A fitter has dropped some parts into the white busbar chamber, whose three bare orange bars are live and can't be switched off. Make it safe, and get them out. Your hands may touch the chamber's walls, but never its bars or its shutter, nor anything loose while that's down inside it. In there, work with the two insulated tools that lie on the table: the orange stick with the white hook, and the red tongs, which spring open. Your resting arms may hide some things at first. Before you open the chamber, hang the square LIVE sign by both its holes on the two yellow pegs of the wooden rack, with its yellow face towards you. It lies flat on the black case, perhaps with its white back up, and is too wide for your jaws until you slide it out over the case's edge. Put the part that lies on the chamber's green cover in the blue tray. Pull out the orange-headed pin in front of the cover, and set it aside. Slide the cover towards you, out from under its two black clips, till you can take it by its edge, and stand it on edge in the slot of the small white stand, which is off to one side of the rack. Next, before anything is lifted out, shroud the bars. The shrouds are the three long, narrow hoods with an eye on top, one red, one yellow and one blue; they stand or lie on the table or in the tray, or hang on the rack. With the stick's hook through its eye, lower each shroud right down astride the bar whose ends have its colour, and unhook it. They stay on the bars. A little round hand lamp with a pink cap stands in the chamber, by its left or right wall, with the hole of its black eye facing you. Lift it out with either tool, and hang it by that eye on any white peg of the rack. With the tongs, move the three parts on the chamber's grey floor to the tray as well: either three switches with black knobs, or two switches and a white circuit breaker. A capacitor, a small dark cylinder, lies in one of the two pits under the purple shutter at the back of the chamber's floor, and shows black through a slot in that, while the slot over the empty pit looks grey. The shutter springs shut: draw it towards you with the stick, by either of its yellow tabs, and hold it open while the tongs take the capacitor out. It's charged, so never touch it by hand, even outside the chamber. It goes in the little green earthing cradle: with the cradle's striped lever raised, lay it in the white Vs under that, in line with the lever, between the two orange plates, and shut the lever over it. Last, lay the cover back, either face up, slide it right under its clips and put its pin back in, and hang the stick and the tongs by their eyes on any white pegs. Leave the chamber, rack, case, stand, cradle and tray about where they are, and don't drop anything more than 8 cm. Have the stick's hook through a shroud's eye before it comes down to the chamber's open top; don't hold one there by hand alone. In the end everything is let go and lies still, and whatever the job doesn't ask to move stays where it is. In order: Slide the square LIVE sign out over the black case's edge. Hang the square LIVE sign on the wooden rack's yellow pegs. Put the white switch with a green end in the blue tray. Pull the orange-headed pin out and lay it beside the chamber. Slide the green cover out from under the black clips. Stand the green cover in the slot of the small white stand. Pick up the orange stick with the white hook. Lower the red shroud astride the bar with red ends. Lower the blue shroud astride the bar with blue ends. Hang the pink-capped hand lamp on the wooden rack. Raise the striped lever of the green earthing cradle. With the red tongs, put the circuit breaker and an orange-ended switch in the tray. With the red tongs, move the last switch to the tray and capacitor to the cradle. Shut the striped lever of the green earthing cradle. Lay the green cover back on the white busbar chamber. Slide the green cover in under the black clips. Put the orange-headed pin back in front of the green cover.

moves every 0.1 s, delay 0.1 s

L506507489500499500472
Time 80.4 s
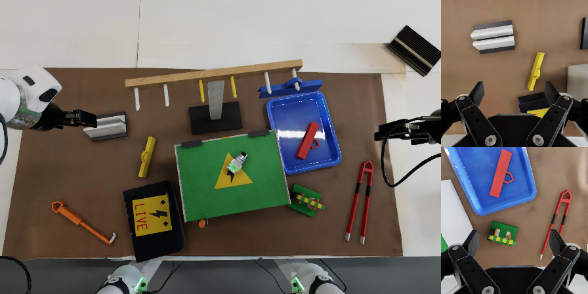C581 R613622274501600499599499489087e610578159 L408641287499600506600500503088e407580162

L513513478499499500472
L524524459499498501474
L533531443500496501492
L538534429500495501500
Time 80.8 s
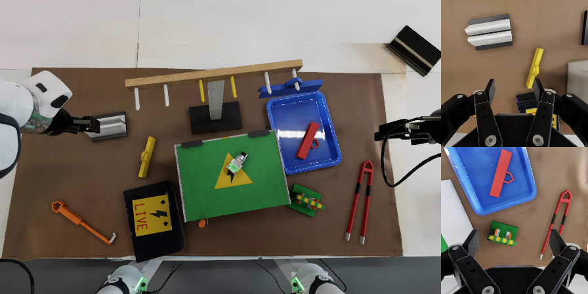C581 R613622274501600499599499489087e610578159 L412646283499600504600501503060e407579159

L539536421501494502500
L537536418501494501500
L536538418501494501500
L536538420501494500500
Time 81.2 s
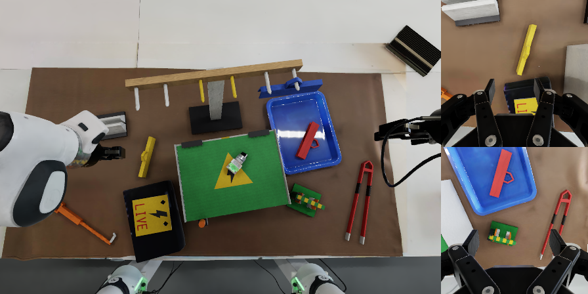C581 R613622274501600499599499489087e610578159 L426658261497600501600503507060e410576143

L536539422501494500500
L537539424502494500500
L536538425502494500500
L536538425502493500500
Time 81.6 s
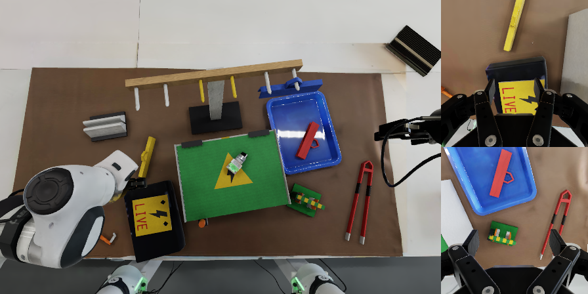C581 R613622274501600499599499489087e610578159 L439671240495600499599505510060e411577128

L535537426502493500500
L530538437502494500500
L526539448502495500500
L518537468503496499500
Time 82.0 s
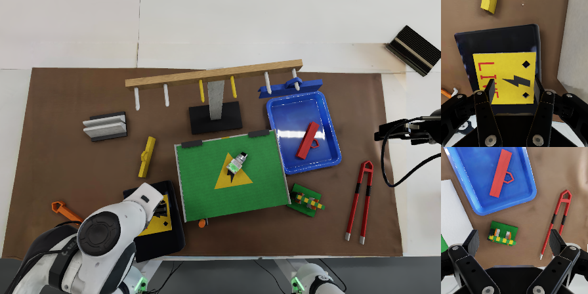C581 R613622274501600499599499489087e610578159 L450683221494600498599507514060e411578118

L513534482502496499500
L508528492502497498500
L506523496501497498500
L506519498501497498500
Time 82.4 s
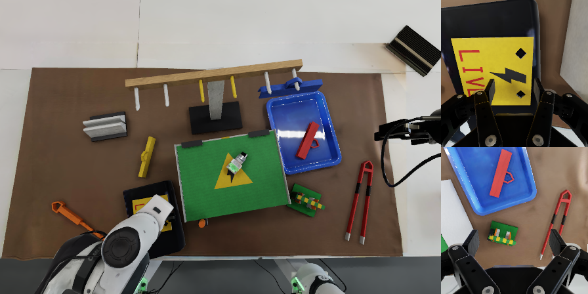C581 R613622274501600499599499489087e610578159 L452691217493600499599507515060e411579117

L506516499500497498500
L506511499500497498500
L506507499500498498500
L505504499
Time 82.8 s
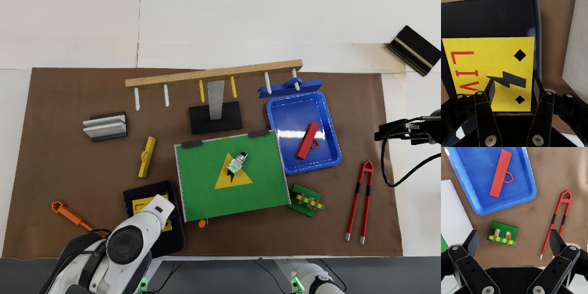C581 R613622274501600499599499489087e610578159 L452695217493600499599507515060e411578119

L505503498
L505502498
L505502498
L504502498
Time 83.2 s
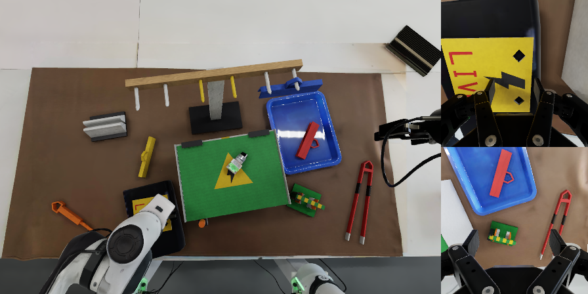C581 R613622274501600499599499489087e610578159 L453696217494600499599506515060e411578119

L503502498
L501501499
hold
hold
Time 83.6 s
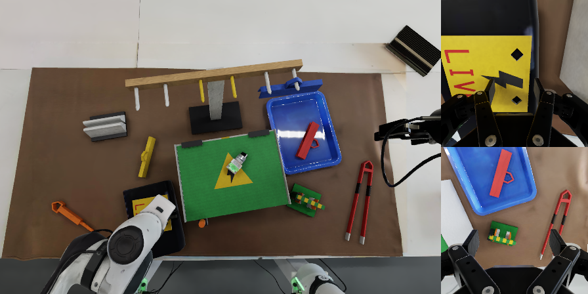C581 R613622274501600499599499489087e610578159 L454696216495600500599505517060e411578119

hold
L500501500
L500503500
L500505500
L500506500
L500507500
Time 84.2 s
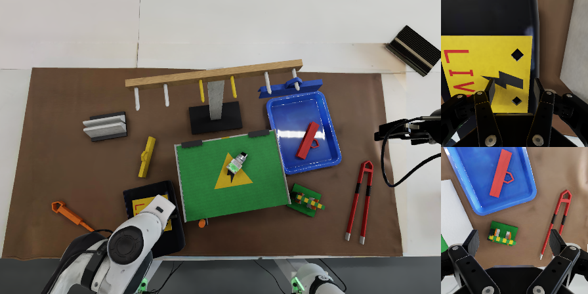C581 R613622274501600499599499489087e610578159 L454697216495600500598505517060e411578119

L500507500
L500507500
L501507500
L501507500
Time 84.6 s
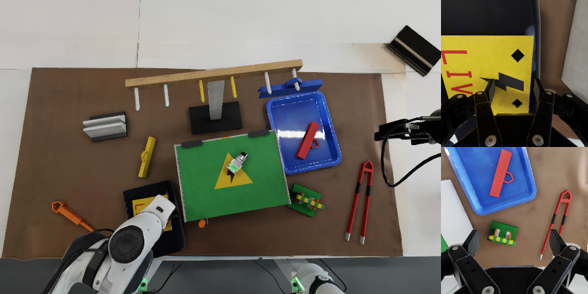C581 R613622274501600499599499489087e610578159 L453699216495600500598505517060e412578120

L501507500
L500508500
L500509500
L500500500
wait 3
L500502500
L500503500
L500505500
L500507500
L500508500
L500510500
L500512500
L500513500
L499515500
L500500500500500500500
hold
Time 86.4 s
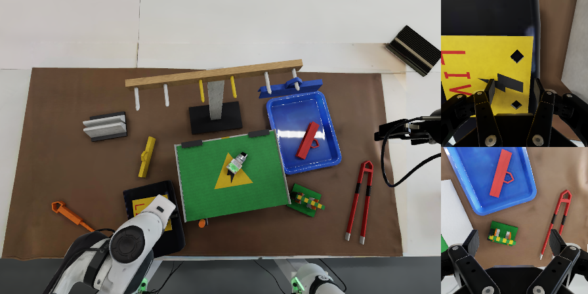C581 R613622274501600499599499489087e610578159 L454699217495600500598504517061e412578120

L500499500
hold
L496501499
L492502498499501501500
L488502498499499501500
L483502498499497501500
L479502497499495501500
L475502497499493501500
L472502496499492501500
L470503494499492501500
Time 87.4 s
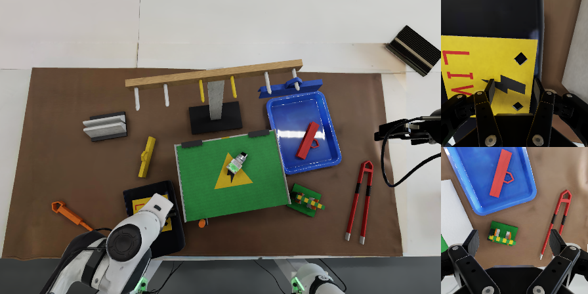C581 R613622274501600499599499489087e610578159 L452699217496600500598504522061e412578120

L469503492499492502500
L468503490499492502500
L468503489499492502500
L468504488498492502500
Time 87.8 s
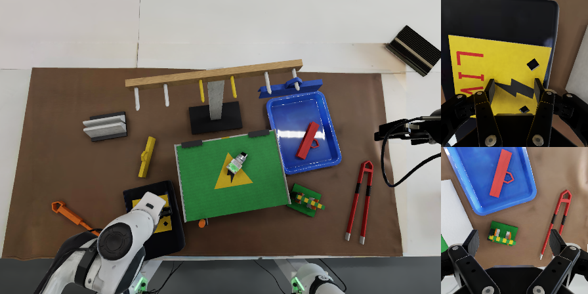C581 R613622274501600499599499489087e610578159 L448699218497600500596503529061e411578119

L468504487498492502500
L469504487498492502500
L470504486498492502500
L470504485498492502500
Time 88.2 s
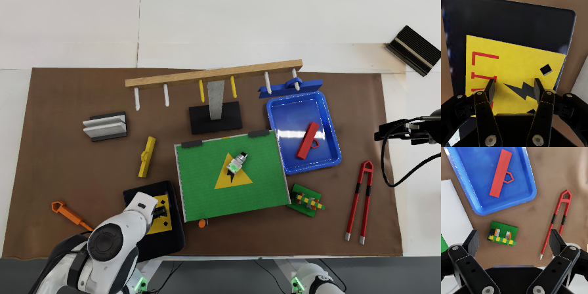C581 R613622274501600499599499489087e610578159 L443699218497600501593503537061e411579116

L472505485498493502500
L474505485497494502500
L477505485497496502500
L480505486497498502500
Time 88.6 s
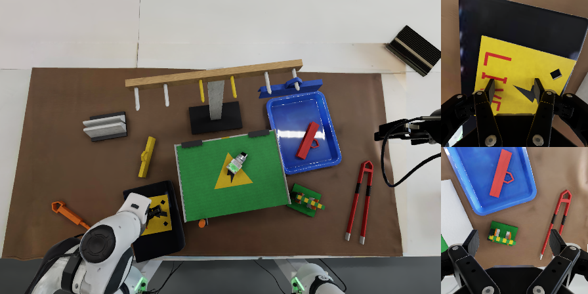C581 R613622274501600499599499489087e610578159 L440698217497600501591502541061e411579114

L482505486497499502500
L484505487497499502500
L484505487497499502500
L484505487497499502500
L484505487497499502500
L484505487497499502500
L488498490498499502515
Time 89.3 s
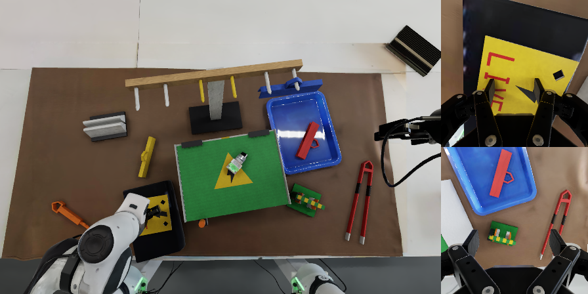C581 R613622274501600499599499489087e610578159 L439698217497600501591502542061e411579114

L492491493499500501515
L497484497499498500513
L503476503501496499500
L509477503500488498500
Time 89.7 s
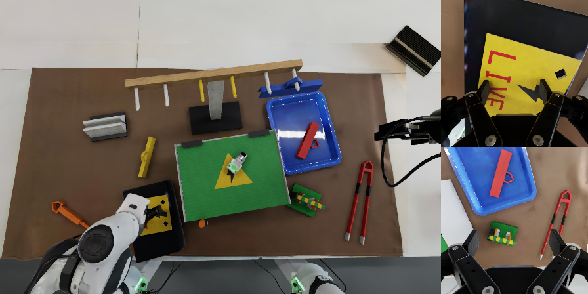C581 R613622274501600499599499489087e610578159 L440698216497600500590503543075e411580114

L513481502499481497500
L515488500498475496500
L516492500497472496500
L517494500496470496500
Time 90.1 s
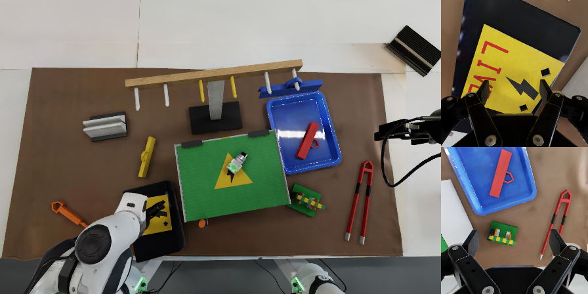C581 R613622274501600499599499489087e610578159 L445695217502600500580499560075e411580113

L517495501496469496500
L518496502496469495500
L519498503496469495500
L520498504496470495500
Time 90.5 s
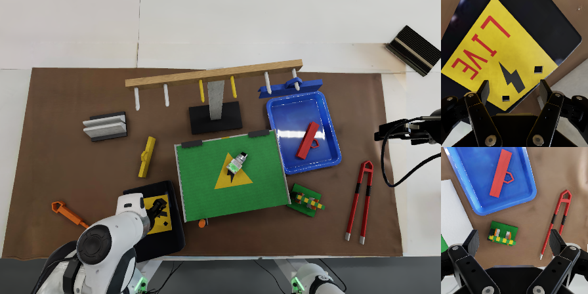C581 R613622274501600499599499489087e610578159 L451694217509600499553496585075e413580113

L520499505496470495500
L521499507496469494500
L521500507496469494500
L521500507497470494500
